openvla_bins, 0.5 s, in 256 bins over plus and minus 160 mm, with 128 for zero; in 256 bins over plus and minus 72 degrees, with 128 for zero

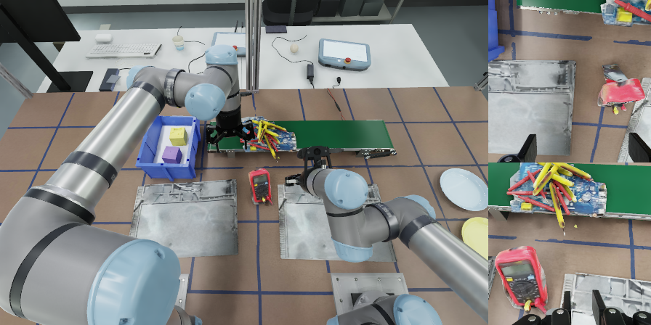R 179 49 787, -9 -1 100, 99 -9 9, 24. L -40 -43 797, 5 68 73, 99 -10 3, 88. Camera 930, -1 -50 -87

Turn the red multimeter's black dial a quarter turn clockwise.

97 155 159 150 124 124 69 159 147 160 122 126 125 255
